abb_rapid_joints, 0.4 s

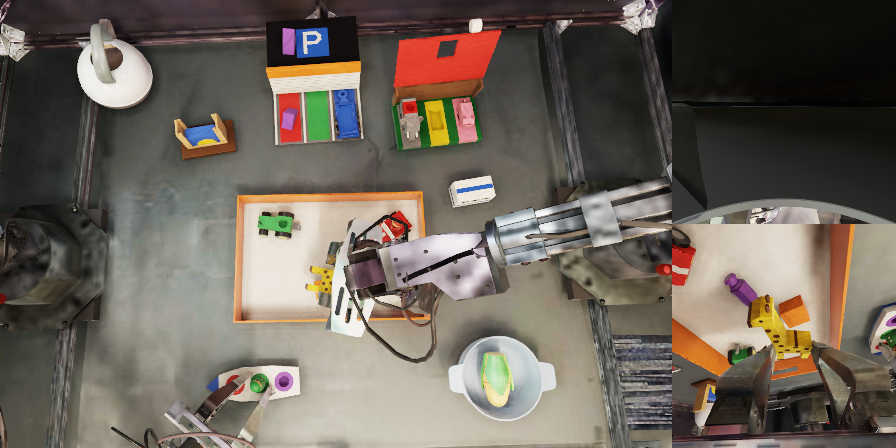R joints 8 16 16 -7 36 -152, -49 4 72, 3 37 -93, -97 25 7, 36. L joints -60 42 12 66 89 -146, -200 120 33, 74 -62 -27, 64 76 0, 31. Camera -108 -17 725, 22 1 -98, -4 -100 -2
T_ROB_R: MoveAbsJ [8.1,15.5,16.3,-6.8,36.5,-152.4], vmax, fine, tool0;
T_ROB_R: g_MoveTo 35.8;
T_ROB_L: MoveAbsJ [-60.0,42.2,12.4,66.3,88.6,-146.0], vmax, fine, tool0;
T_ROB_L: g_MoveTo 30.6;

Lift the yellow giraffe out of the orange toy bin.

T_ROB_R: MoveAbsJ [1.6,9.6,14.1,9.1,54.4,-156.2], vmax, fine, tool0;
T_ROB_R: g_MoveTo 25.5;
T_ROB_L: g_MoveTo 31.2;
